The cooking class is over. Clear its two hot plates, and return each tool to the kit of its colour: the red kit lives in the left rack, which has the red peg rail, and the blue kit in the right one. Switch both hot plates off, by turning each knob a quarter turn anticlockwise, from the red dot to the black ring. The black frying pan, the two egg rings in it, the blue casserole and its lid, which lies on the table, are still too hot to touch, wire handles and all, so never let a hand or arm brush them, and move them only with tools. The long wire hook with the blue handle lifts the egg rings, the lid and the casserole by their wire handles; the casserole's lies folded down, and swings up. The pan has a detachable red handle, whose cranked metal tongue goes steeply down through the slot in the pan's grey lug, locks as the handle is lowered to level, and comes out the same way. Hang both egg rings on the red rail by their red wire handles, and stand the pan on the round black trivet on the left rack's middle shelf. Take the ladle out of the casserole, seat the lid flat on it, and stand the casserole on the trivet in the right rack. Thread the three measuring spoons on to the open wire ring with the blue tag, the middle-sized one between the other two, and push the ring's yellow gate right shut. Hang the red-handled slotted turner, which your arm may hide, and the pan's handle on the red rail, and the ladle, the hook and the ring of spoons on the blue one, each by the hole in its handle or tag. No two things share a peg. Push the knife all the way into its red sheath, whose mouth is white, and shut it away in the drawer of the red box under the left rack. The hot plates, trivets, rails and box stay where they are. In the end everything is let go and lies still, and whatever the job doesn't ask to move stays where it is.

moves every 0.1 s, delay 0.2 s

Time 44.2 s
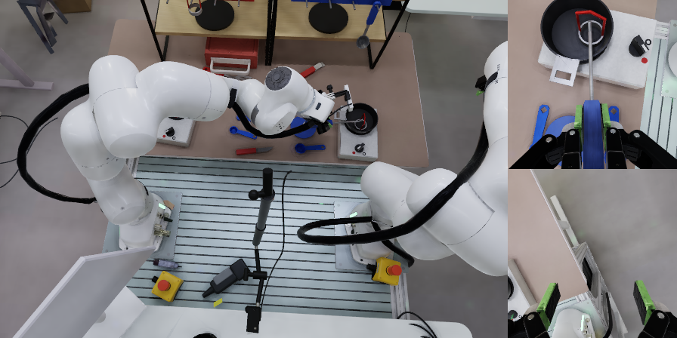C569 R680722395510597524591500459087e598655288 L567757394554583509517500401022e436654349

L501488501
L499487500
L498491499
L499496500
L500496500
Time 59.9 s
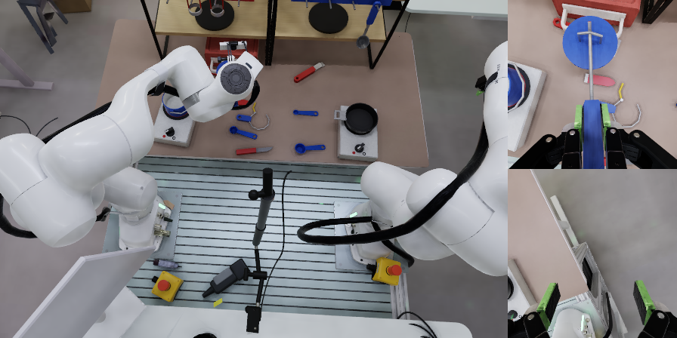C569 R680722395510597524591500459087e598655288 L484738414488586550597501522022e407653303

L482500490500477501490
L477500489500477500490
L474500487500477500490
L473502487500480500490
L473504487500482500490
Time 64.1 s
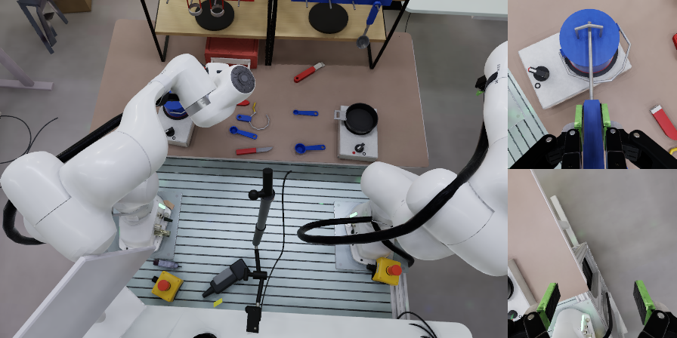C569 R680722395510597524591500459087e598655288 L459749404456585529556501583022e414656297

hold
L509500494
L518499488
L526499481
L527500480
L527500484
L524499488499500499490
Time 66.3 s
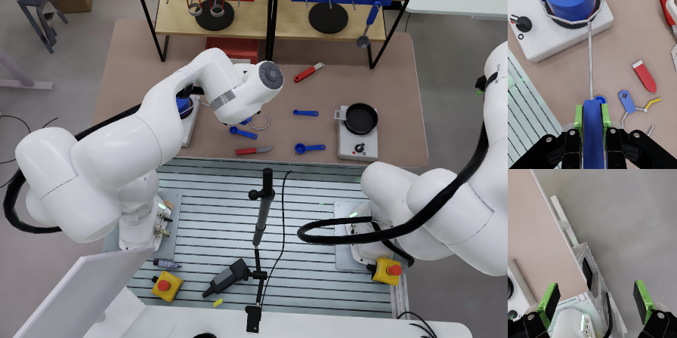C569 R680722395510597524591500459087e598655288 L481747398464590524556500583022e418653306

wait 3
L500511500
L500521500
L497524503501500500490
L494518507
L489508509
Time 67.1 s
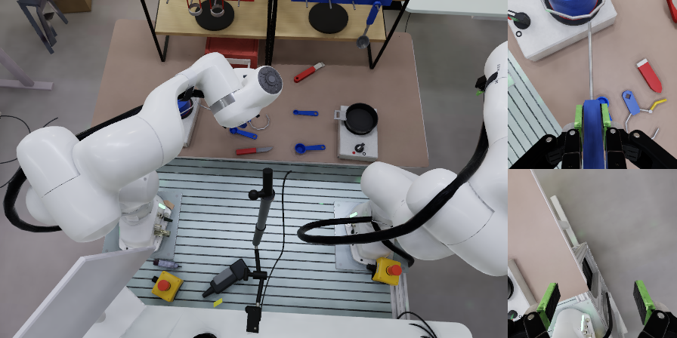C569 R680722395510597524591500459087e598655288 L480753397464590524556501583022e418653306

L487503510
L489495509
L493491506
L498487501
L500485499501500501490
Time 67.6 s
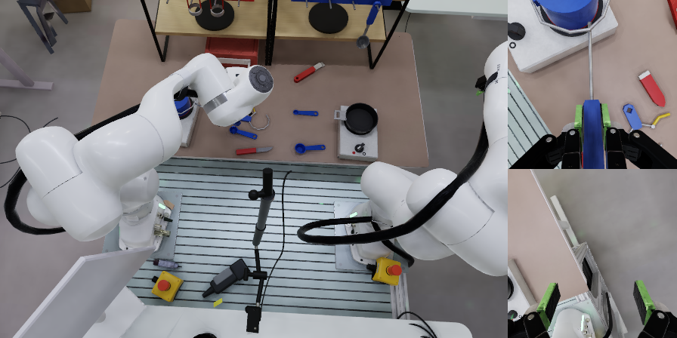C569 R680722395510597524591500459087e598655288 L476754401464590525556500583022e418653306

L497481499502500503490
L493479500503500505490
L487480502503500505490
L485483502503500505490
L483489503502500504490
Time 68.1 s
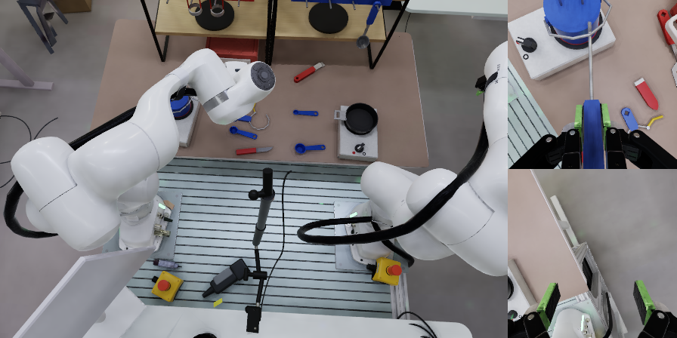C569 R680722395510597524591500459087e598655288 L473744401459587528556500583022e417655301

L485492502502500504490
L486495502502500503490
L492497501
L494499501
L494499502501501501490
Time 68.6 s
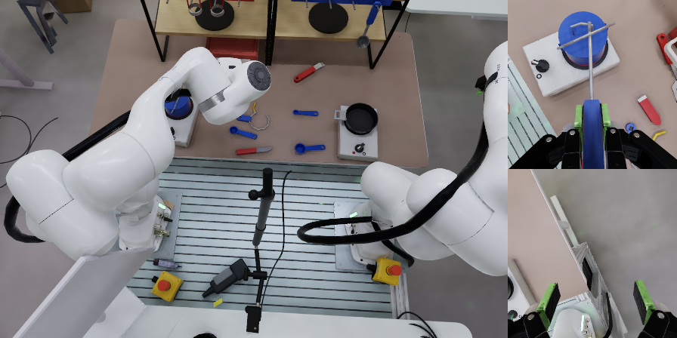C569 R680722395510597524591500459087e598655288 L465740402454583531556500583022e416657297

L492499503
L493499502501500502490
L493499501
L492499502501500502490
L495499502
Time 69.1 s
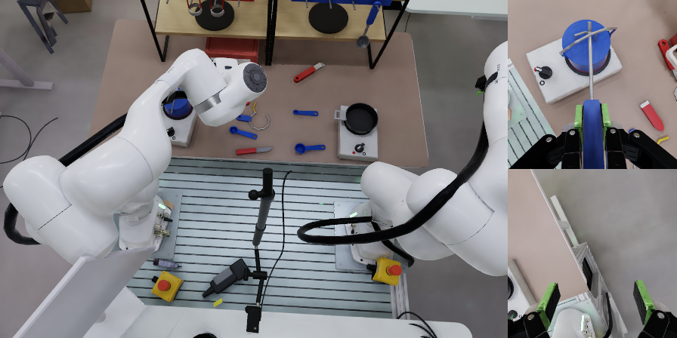C569 R680722395510597524591500459087e598655288 L462740403453582532556500583022e415658295

L498500501
hold
hold
hold
hold
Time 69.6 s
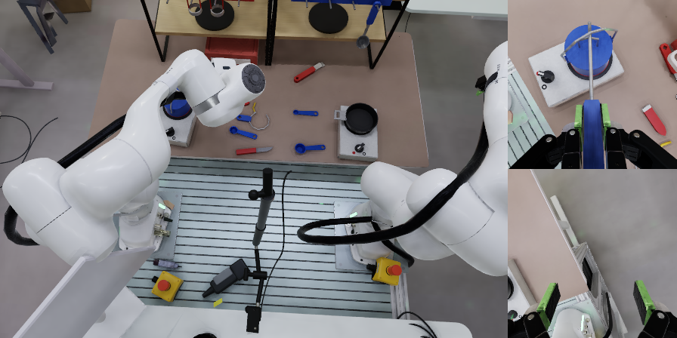C569 R680722395510597524591500459087e598655288 L461739403452581533557500582022e414658294

L500500501
L499498501
L498496501
L497491501501500501490
L496487500
L497481500
L496479500
L498474500500500501490
L499472500
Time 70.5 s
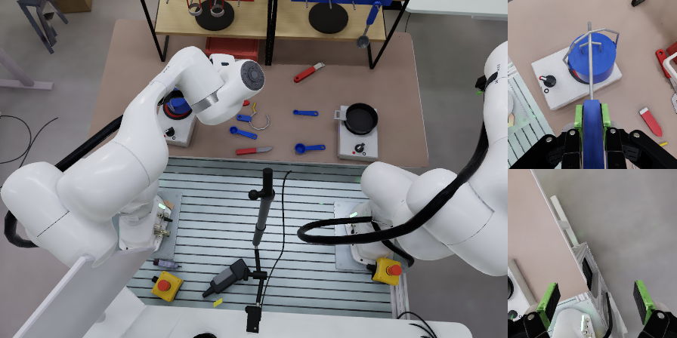C569 R680722395510597524591500459087e598655288 L460734404452581534557500582022e414659292

L504469500501502501490
L507469501501503501490
L514472501501506501490
L520474502500507501490
L527480504500509501490
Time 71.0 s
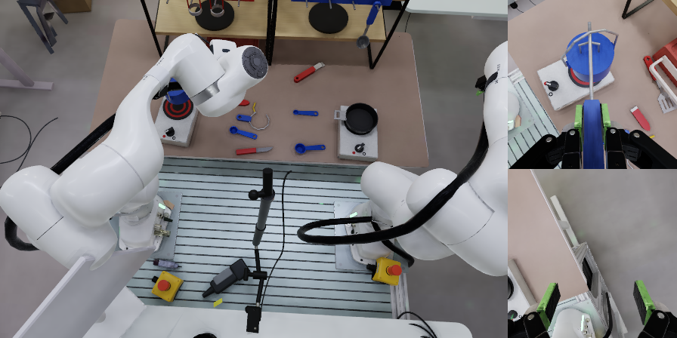C569 R680722395510597524591500459087e598655288 L463718404453580538561499579022e413659292

L531484506500511501490
L522491504500508501490
L522494504501508501490
L529494505501510501490
L531493505501510500490
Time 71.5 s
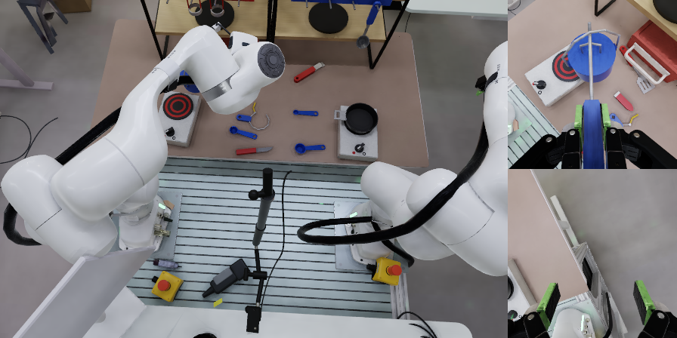C569 R680722395510597524591500459087e598655288 L476712406458579545573500568022e414657296

L529494505500510501490
L531496507501512501490
L532497505501511501490
L531496506501511500490
L533495507501512500490
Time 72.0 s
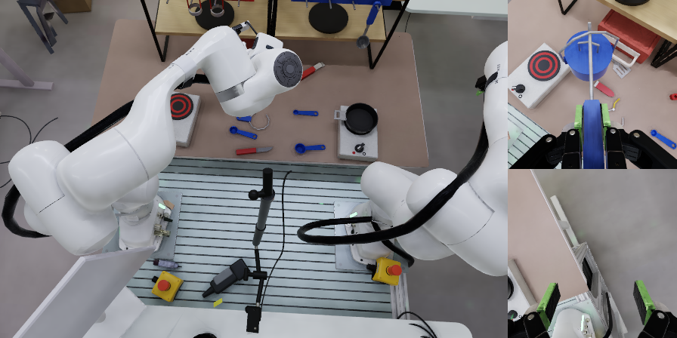C569 R680722395510597524591500459087e598655288 L493710407468578554586499551022e416654302

L530496506501511501490
L530497507501511501490
L533496508501512500490
L529497507501511500490
L529497506502511501490
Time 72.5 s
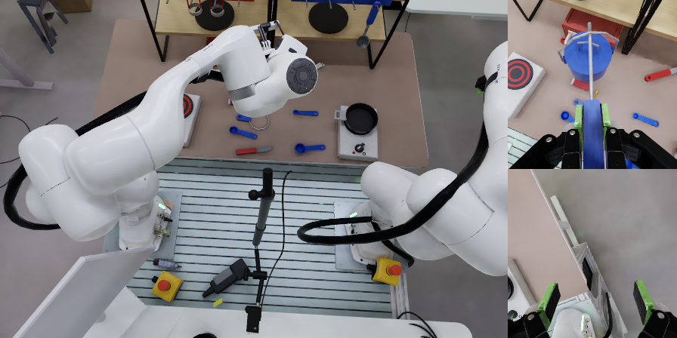C569 R680722395510597524591500459087e598655288 L510709410481577561595499531022e419652309

L533496507502514501490
L528497506501511500490
L526498508501511500490
L531497508502514500490
L526498505502511500490
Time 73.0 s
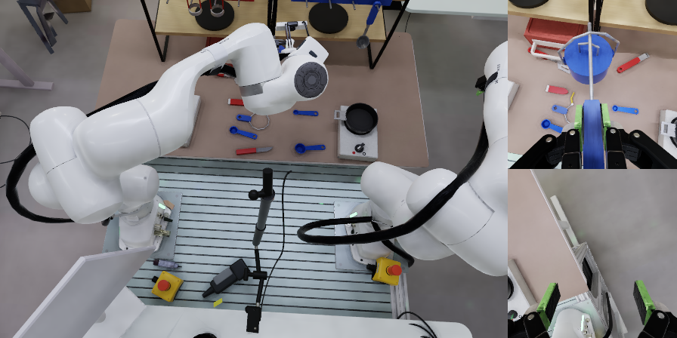C569 R680722395510597524591500459087e598655288 L525708412494576565600499509022e421650317

L522498507501510500490
L525497506501512500490
L523497505501510500490
L517498506501507500490
L516497504501507500490
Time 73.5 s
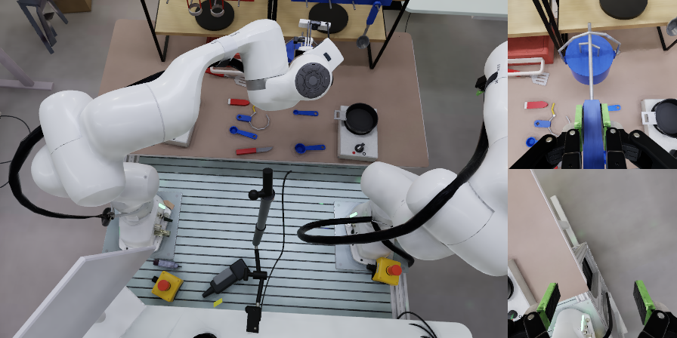C569 R680722395510597524591500459087e598655288 L539708414509575566599499488022e423649324

L514498503501506500490
L510498503501505500490
L506498502501503500490
L505498502501502500490
L506498502501503500490
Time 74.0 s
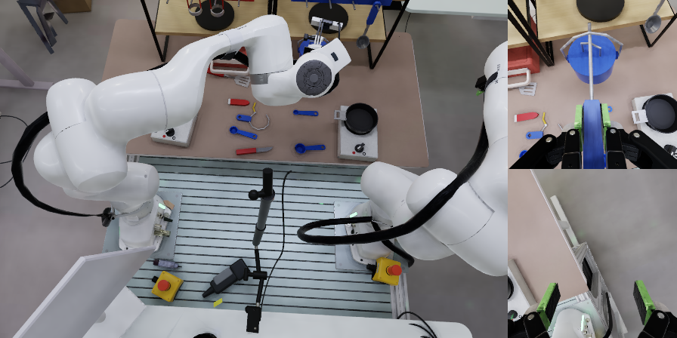C569 R680722395510597524591500459087e598655288 L545708415515574566598499478022e423649330

L508498503500504500490
L506498503
L505498502501502500490
L504498501
L502498501
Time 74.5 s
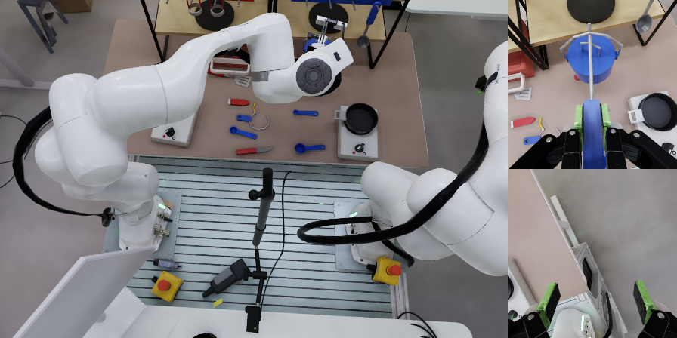C569 R680722395510597524591500459087e598655288 L548708415518574565596500473022e424649333

L501499502
L500498502
L500498501
L500498500
hold
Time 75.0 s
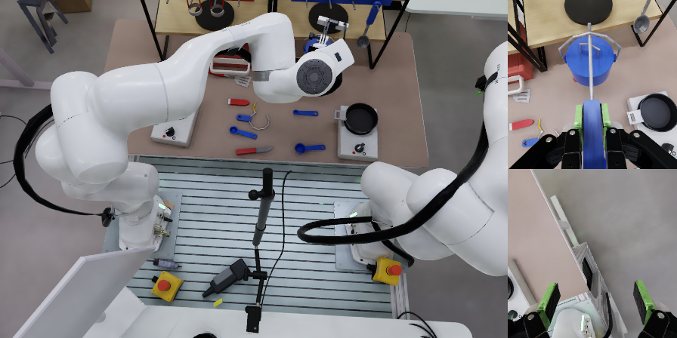C569 R680722395510597524591500459087e598655288 L548708415519573566596500473022e424649334

hold
hold
hold
hold
hold
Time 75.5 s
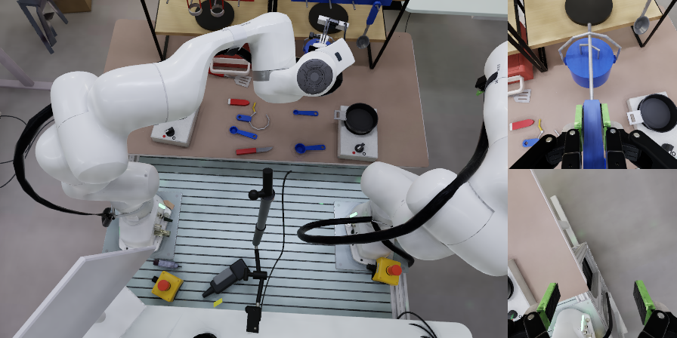C569 R680722395510597524591500459087e598655288 L548707415519573566596500473022e424649334

hold
hold
hold
hold
hold
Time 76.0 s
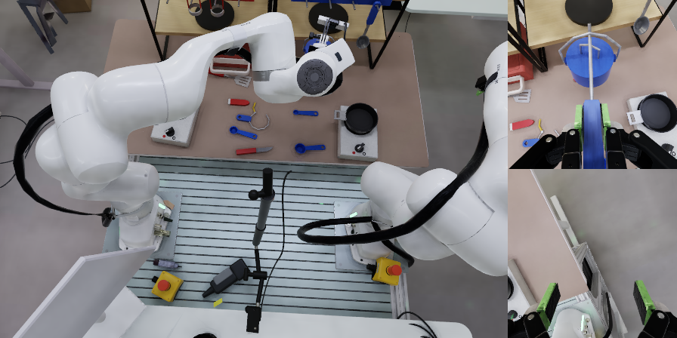C569 R680722395510597524591500459087e598655288 L548707415519573566596500473022e424649334

hold
hold
hold
hold
hold
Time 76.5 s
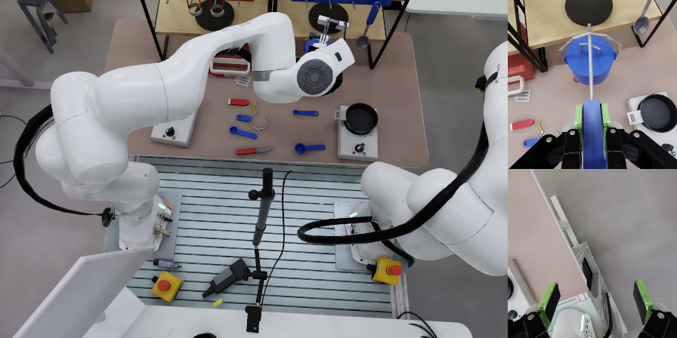C569 R680722395510597524591500459087e598655288 L548707415519573566596500473022e424649334

hold
hold
hold
hold
hold
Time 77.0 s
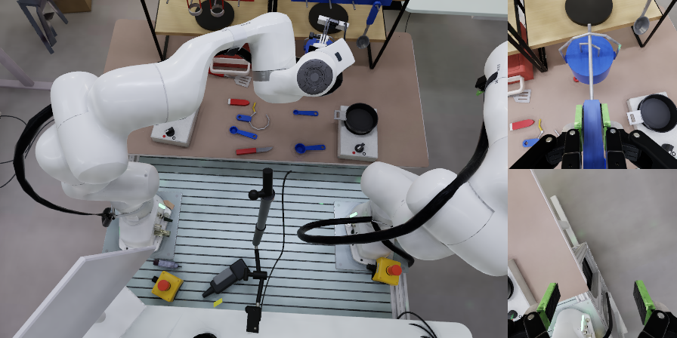C569 R680722395510597524591500459087e598655288 L548707415519573566596500473022e424649334

hold
hold
hold
hold
hold
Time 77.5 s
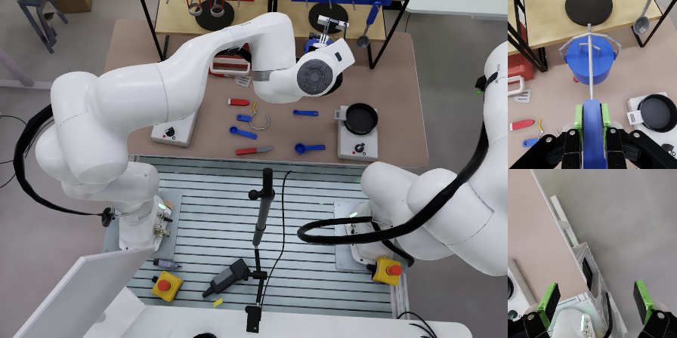C569 R680722395510597524591500459087e598655288 L548707415519573566596500473022e424649334

hold
hold
hold
hold
hold
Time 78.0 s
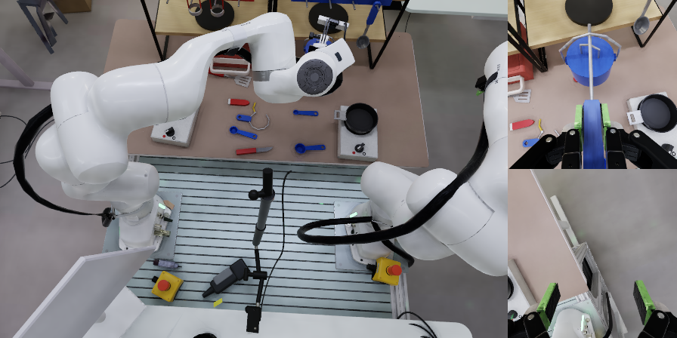C569 R680722395510597524591500459087e598655288 L548707415519573566596500473022e424649334

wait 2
L500500501
L501500503
L502500507
L503500510
L505500516
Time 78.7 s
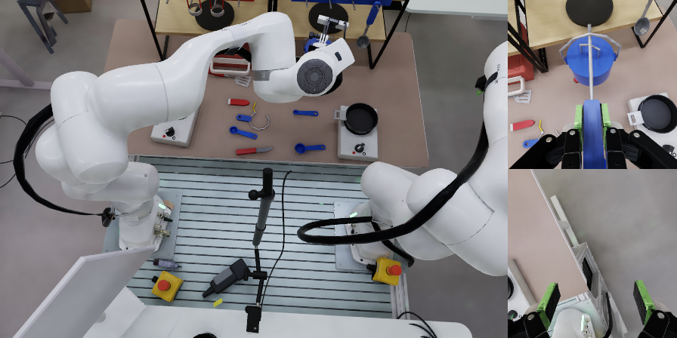C569 R680722395510597524591500459087e598655288 L548707416518573566596500473022e424649335

L506500520
L508500526
L508500529
L509500530501501499490
L510500530
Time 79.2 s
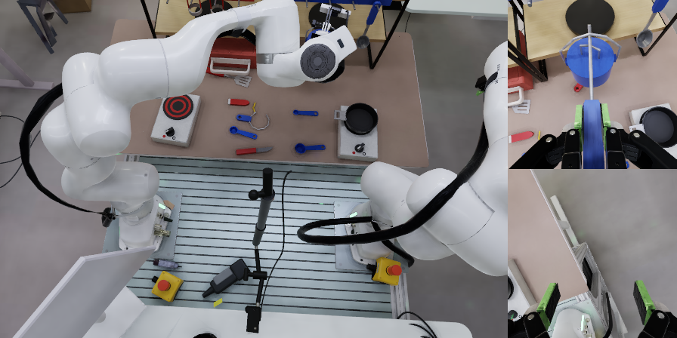C569 R680722395510597524591500459087e598655288 L551707428519573566596500473022e425651351

L510500531
L510501532
L510501533
L510501532
L510501530
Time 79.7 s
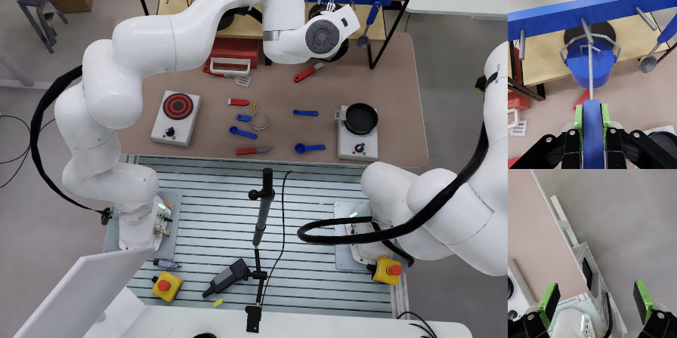C569 R680722395510597524591500459087e598655288 L556707445520572566596499473022e429657366

L509502530501500500490
L508503526
L508504521
L506503512
L504505510
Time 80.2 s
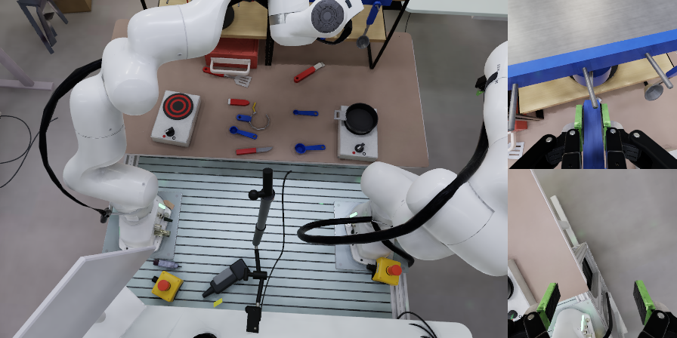C569 R680722395510597524591500459087e598655288 L560708459520571567596498473022e434664375

L504507509
L504506508
L504507505
L503507502
L503508502
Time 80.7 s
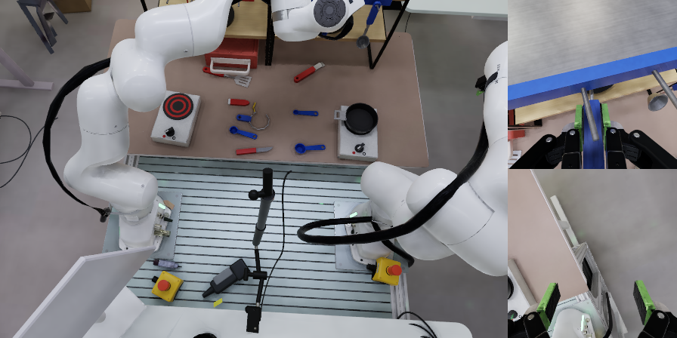C569 R680722395510597524591500459087e598655288 L561710463520571567596499473022e436667378

L502508501
L502508501
L502508499
L502508500
L501507499
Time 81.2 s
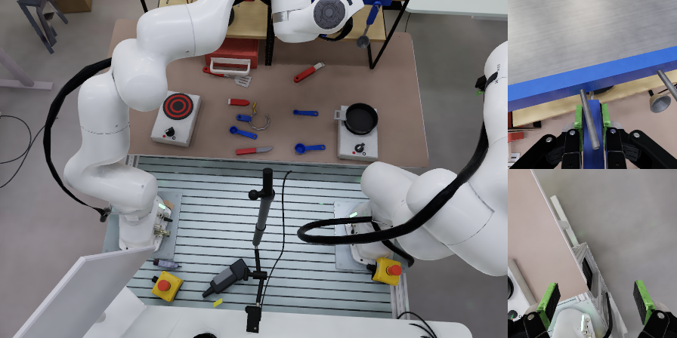C569 R680722395510597524591500459087e598655288 L562713464520571567596499473022e437668379

L501506499
L502505499
L501504500
L501504500
L501504499
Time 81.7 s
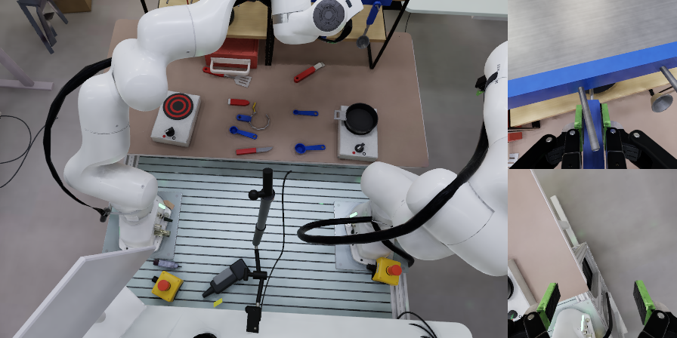C569 R680722395510597524591500459087e598655288 L561714464520571567596499473022e437668379

L502503499
L501502500
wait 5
L497500488
L494500476
L489500459
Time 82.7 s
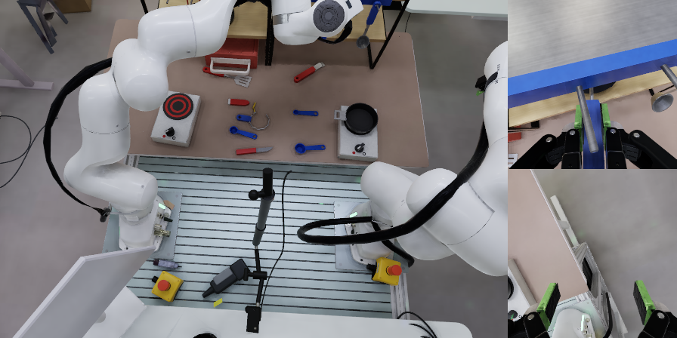C569 R680722395510597524591500459087e598655288 L562715463520571567596499473022e435666376

L485500452
L484501448
L484501447
L484500447501501501490
L483501447501502503490
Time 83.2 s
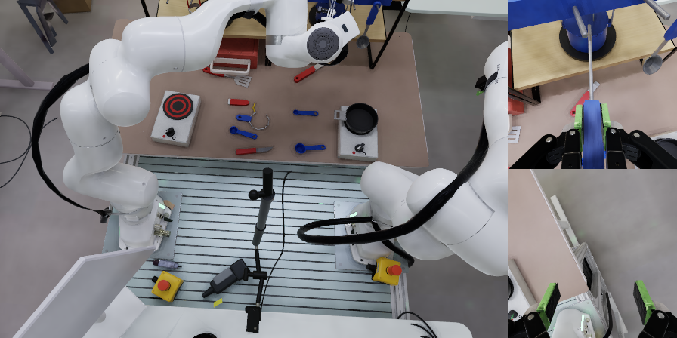C569 R680722395510597524591500459087e598655288 L556714439520571567596499472022e429656362

L487498467501510510490
L493495487502518517490
L499494506501521519490
L500495508501522521490
L500492507502522521490
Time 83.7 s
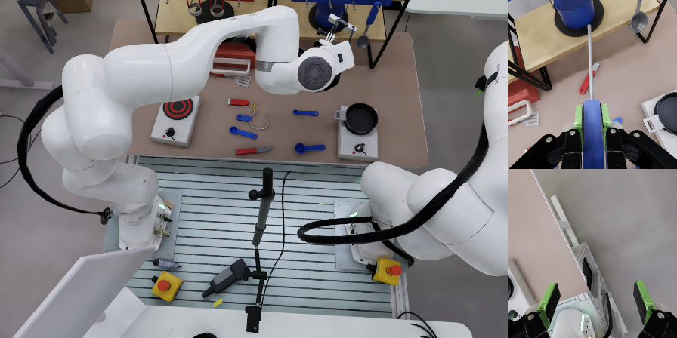C569 R680722395510597524591500459087e598655288 L551712425520571567587518455022e425650346

L500492507502522521490
L500494507502523520490
L501493508501523520490
L500492508502523520490
L500492506502522520490
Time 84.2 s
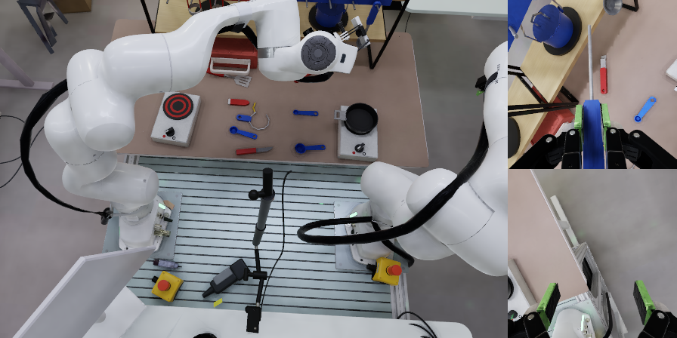C569 R680722395510597524591500459087e598655288 L552708429520575563543551425022e426651352

L500493506502523519490
L500492507502523519490
L500492508502524519490
L501493507502524519490
L501492508502524518490
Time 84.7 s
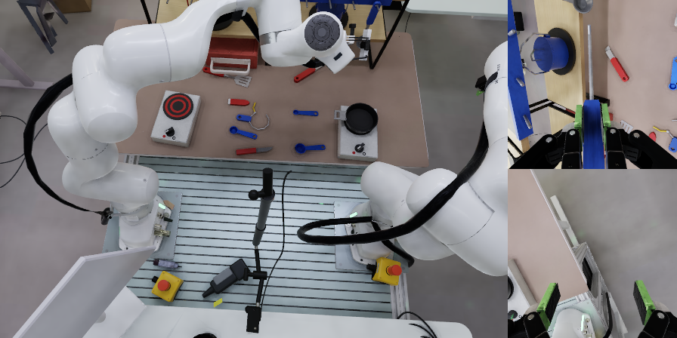C569 R680722395510597524591500459087e598655288 L552703433519578560487562423022e426653357

L501492508502524518490
L500492508502524518490
L500492507502524518490
L501492507502524518490
L502491507502525518490
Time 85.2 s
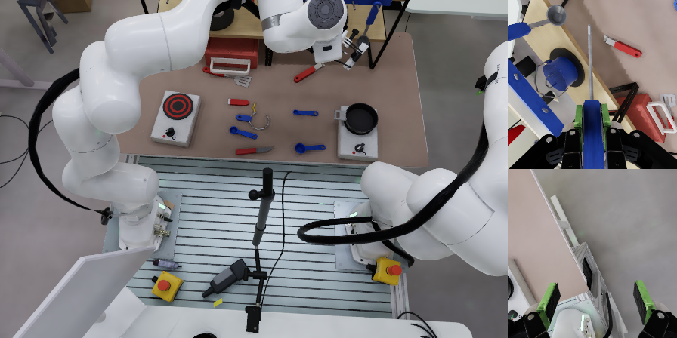C569 R680722395510597524591500459087e598655288 L553699438519581556435553445022e428655362

L502492507502525517490
L501491508502525517490
L501492507502525517490
L502492507502525517490
L501495504501514510490
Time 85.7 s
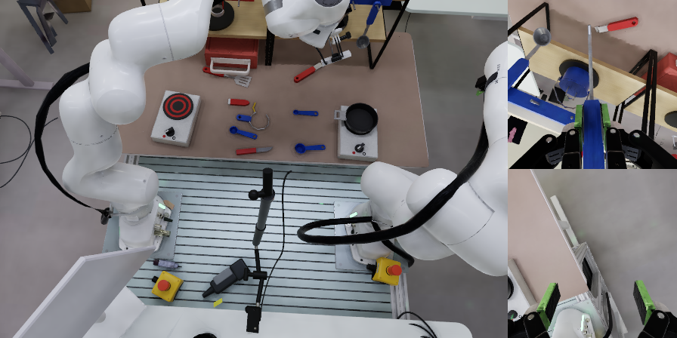C569 R680722395510597524591500459087e598655288 L554695442518583552407531483022e430658367

L499498501500503502490
L500500497
L499500498
hold
hold
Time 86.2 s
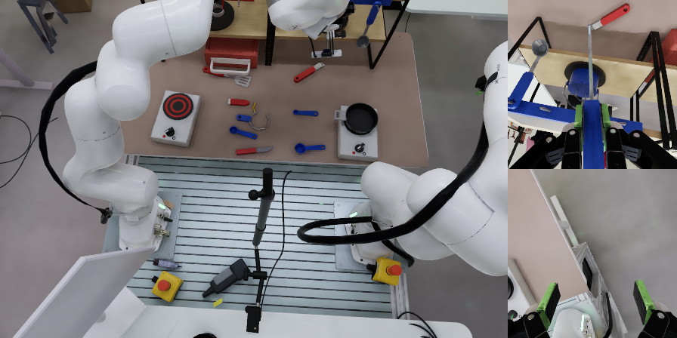C569 R680722395510597524591500459087e598655288 L555693443518584551402521500022e431660370

hold
hold
hold
hold
hold
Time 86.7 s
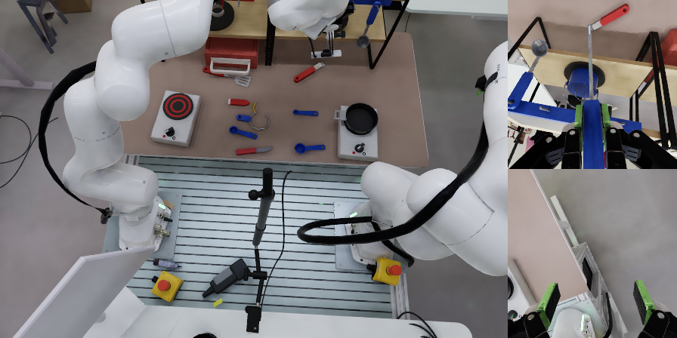C569 R680722395510597524591500459087e598655288 L555693443518584551402521500022e432660370

L506514502
L513527504
L513525504
L513522505
L511522505
L512522503
L509517508
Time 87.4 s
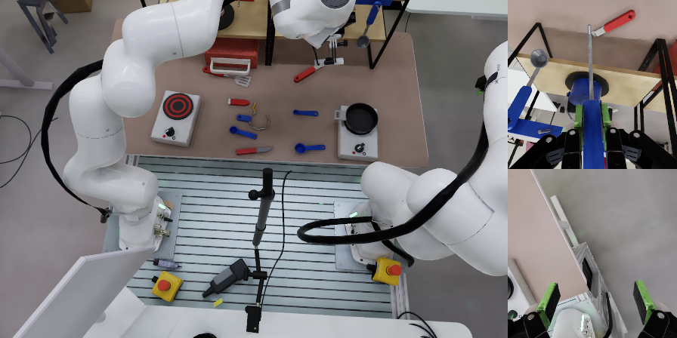C569 R680722395510597524591500459087e598655288 L560705444517584551402521500022e434663373

L504508513
L504508512
L505508511
L502501511
L501500510
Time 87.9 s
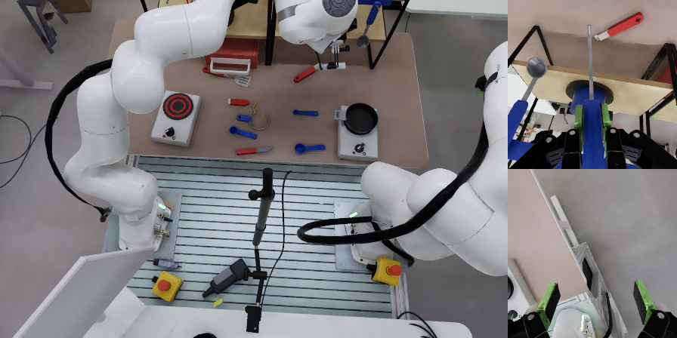C569 R680722395510597524591500459087e598655288 L562712448518585550402521499022e437666376

L502503510
L502504512502500501490
L502503514504500501490
L502503512505500501490
L502503510504500500490
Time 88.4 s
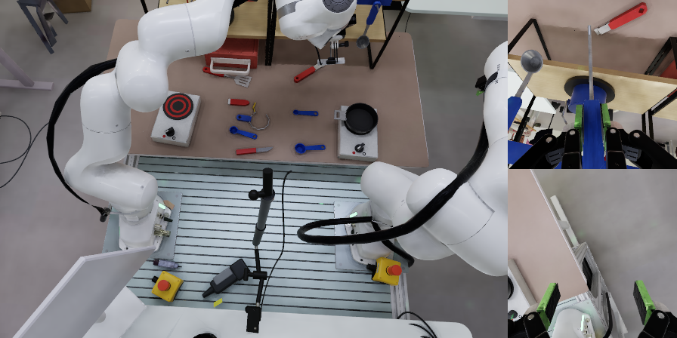C569 R680722395510597524591500459087e598655288 L563713454517583553402520500022e438668378

L501502505
L501502505502500500490
L501502506503500500490
L501503508504500500490
L501504508504500500490
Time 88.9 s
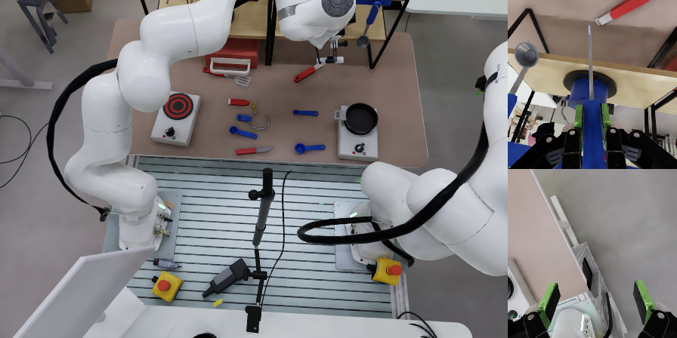C569 R680722395510597524591500459087e598655288 L563714457518581556402521501022e439669379

L501502506
L501501502
hold
hold
hold
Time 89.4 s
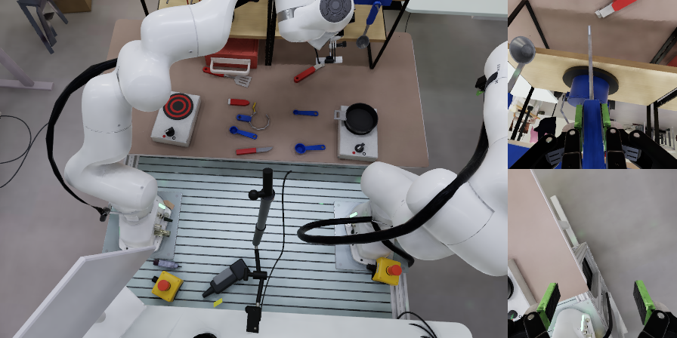C569 R680722395510597524591500459087e598655288 L563714460518579559402521502022e439669379

L501500500500500501514
L501500501500500501514
L501500501500500500514
L500500501500500500507
hold
hold
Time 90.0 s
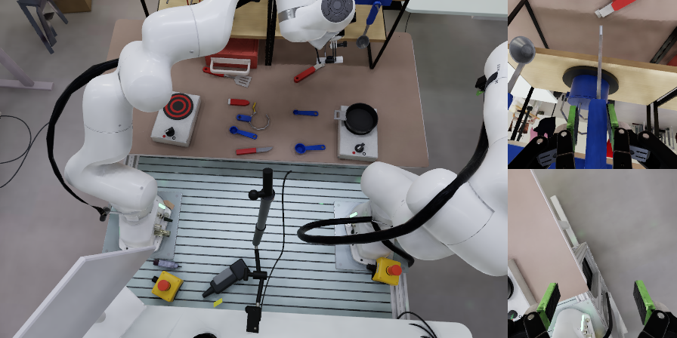C569 R680722395510597524591500459087e598655288 L563714460518579559402520502036e439669379

hold
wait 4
L498493485
L497486470
L494492456498496497500
L493504454496492494500
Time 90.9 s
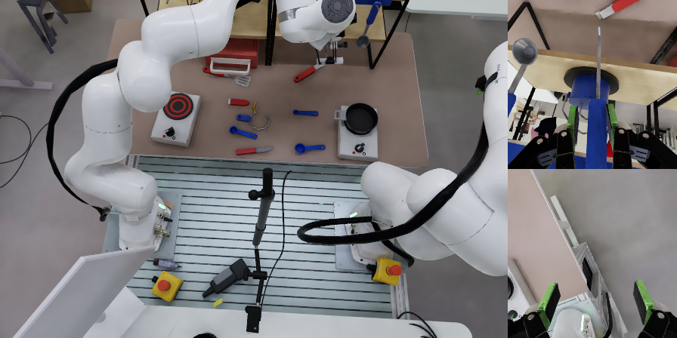C569 R680722395510597524591500459087e598655288 L563712454518579559402520502036e438667377

L492520473491486490500
L491522490488481486500
L491522499486480484500
L492523496487480484500
L491522493487480484500
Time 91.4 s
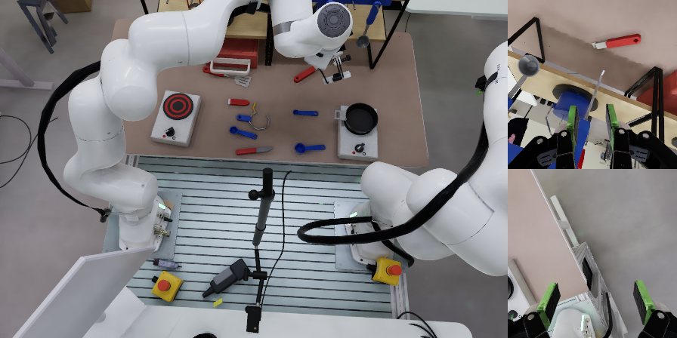C569 R680722395510597524591500459087e598655288 L559719442518585549412536470036e433661371

L491520493488480484500
L490521495487480484500
L491522494487479485500
L491521494487479485500
L491521494488480484500
